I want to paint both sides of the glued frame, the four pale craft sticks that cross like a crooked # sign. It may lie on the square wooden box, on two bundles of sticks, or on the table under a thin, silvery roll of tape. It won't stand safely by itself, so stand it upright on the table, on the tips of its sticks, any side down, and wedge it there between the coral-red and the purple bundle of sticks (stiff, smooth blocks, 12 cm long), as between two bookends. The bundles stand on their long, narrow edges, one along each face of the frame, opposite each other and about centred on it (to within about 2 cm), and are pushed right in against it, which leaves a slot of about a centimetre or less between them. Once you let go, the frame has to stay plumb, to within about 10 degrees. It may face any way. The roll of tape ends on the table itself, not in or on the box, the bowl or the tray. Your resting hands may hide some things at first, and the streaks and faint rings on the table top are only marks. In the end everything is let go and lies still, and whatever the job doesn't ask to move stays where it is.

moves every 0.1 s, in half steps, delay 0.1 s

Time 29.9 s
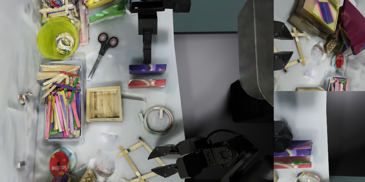C579 R510734321501584445502445416000e527607396 L513720236434572481471499596028e575617195

L492536458496496504500
L491534476
L492518494
L494506494
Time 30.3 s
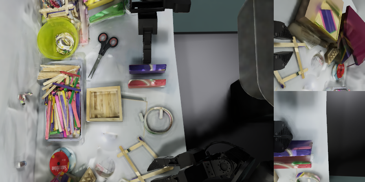C579 R510734321501584445502445416000e527607396 L512725231433571479470500595028e577618198

L496500496
L496500498
L496500496
L496500496
hold
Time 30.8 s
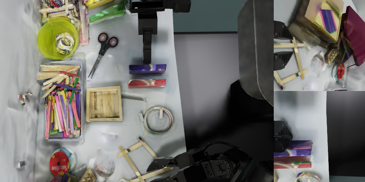C579 R510734321501584445502445416000e527607396 L511726231433571479470500595028e577619199

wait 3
L498510500
L496520498500498502500
L496524498
L498526496
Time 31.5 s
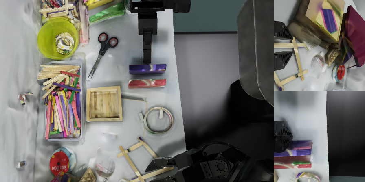C579 R510734321501584445502445416000e527607396 L511728231432570478469499595028e577620201

L500520496
L500516498
L500512500
L500510500
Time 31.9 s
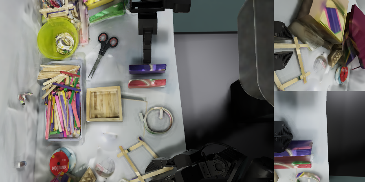C579 R510734321501584445502445416000e527607396 L511733230432570478469500595028e576622205

L500506500
hold
L500500502500500500472
L500500502500500500472
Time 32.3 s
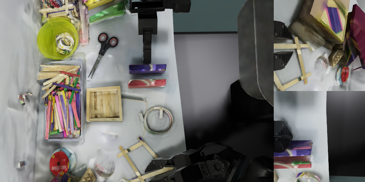C579 R510734321501584445502445416000e527607396 L511733230432570478469500595019e576622206

L500500500500500500481
L500500500500500498490
L500500500500500498490
L502500500500500500490
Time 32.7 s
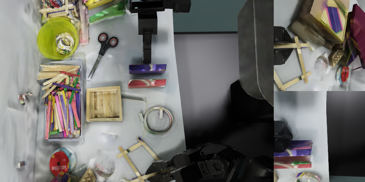C579 R510734321501584445502445416000e527607396 L510733230433570478469500595011e576622206

hold
hold
hold
hold
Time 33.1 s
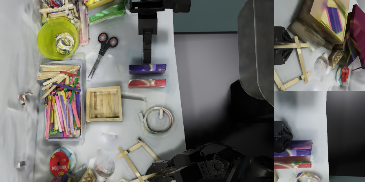C579 R510734321501584445502445416000e527607396 L510733230433570478468500595011e576621205

L500482500
L500462500
L500456502
L502460506
L502476504
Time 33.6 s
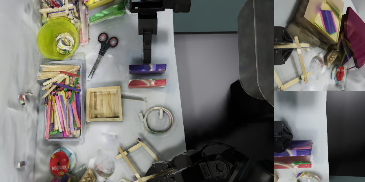C579 R510734321501584445502445416000e527607396 L510726230433570477468500595011e577619200

L502492502
hold
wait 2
L505498516508494496490
L505494530516490491490
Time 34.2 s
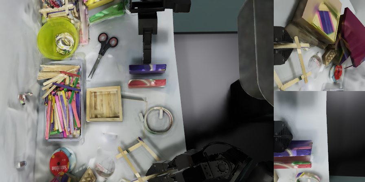C579 R510734321501584445502445416000e527607396 L511725231434572478467498594011e577617197

L509486560533482485490
L512480582545474478490
L511472606555468476490
L509470612559466473490
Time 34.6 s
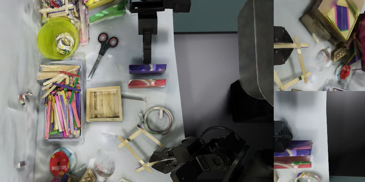C579 R510734321501584445502445416000e527607396 L514722246449586491449478583011e578616196

L509468612561464473490
L507466612561464473490e527498517
L509468612559464473490e529500525
L509468608559462473490
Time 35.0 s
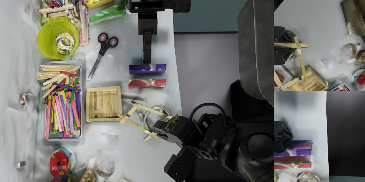C579 R510734321501584445502445416000e527607396 L518717270468592520424462552011e582616198

L507468608559464473490
L507468608559464471490
L504470600555466474490
L504472596553466474490
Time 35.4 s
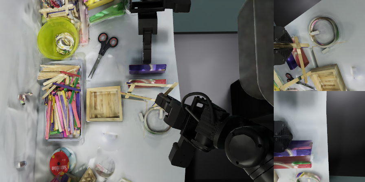C579 R510734321501584445502445416000e527607396 L521711293478583552407466514011e586617204

L505480578543472478490e528502543
L505486562535476482490e526502539
L504494538523482487490
L501496522514490491490
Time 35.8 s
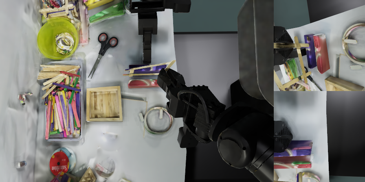C579 R510734321501584445502445416000e527607396 L523707307478569569403479490011e590617210

L498498510506496498490
hold
hold
hold
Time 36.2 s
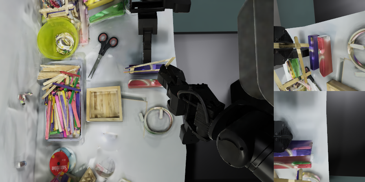C579 R510734321501584445502445416000e527607396 L523706308477568570403480488011e590618212

hold
L498518498
L500536496
L498552492500498500490
L498556492
R502500492 L498546490
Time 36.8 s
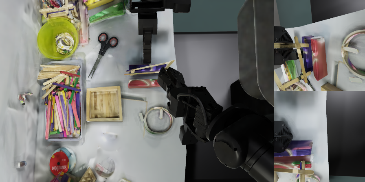C579 R510734321501584445502445416000e527607396 L523715308477567570403480487011e588619213

R501500484 L498532490
R501500476 L496520492
R499498472 L496516492
R499498472 L496508494
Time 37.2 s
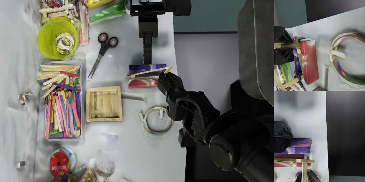C579 R511734317502584446502446416000e527608394 L523720306477567570403480487011e585621213

R501498472 L496504496
R501498474 L496500500500498500517
R501496478 L496500498500498500517
R499498482 L500492490500500500514e495496482
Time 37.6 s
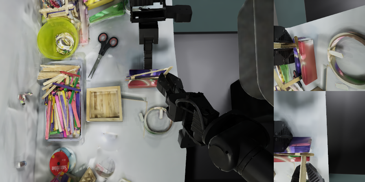C579 R511734313502584445502445416000e527609393 L523721306477567570403480487021e585620212

R499498484 L503484480500500500506e503490472
R499498486 L507478476
R497498488 L511474475
R499498486 L511478474
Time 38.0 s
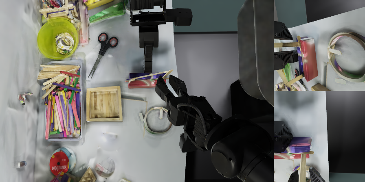C579 R511734311502584446502446416000e527610392 L524717302476567570403479487027e586618208

R499498486 L507480478
R500498490 L505490488
R498498494 L502496496
hold
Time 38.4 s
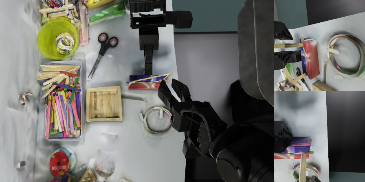C579 R511734309502584445502445416000e527610391 L525714299476567570403479487027e588616205

hold
hold
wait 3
R499496512 L503496482500500500513
R499492526 L505490466500500500513
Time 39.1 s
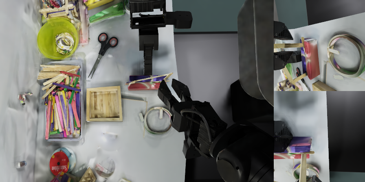C579 R511734309501583445502445417000e527609392 L525714298477567570403480487030e588615203

R498474542502498500530 L504484448500500500510
R498458546502498500530 L503476442
R494444546500500502524 L504482450
R498438546500500502510 L503486468
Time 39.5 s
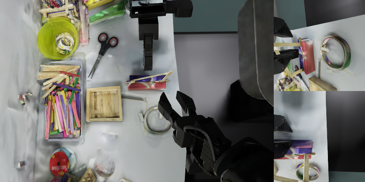C579 R511726317502584445502445416027e528604399 L526711287477568570403480487039e589611197

R500452536 L501492488
R497468524 L500496498
R499484512
R498496506
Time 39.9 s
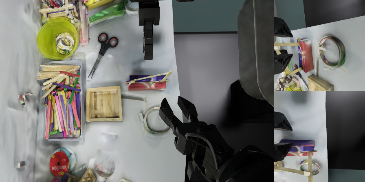C579 R510719322501584445503445416029e529598406 L527710285477568570403480487039e589609194

hold
hold
hold
hold
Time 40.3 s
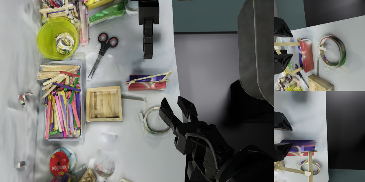C579 R510719322501584445503445416030e529598406 L526710285477567570403480487039e589609194

hold
hold
hold
hold
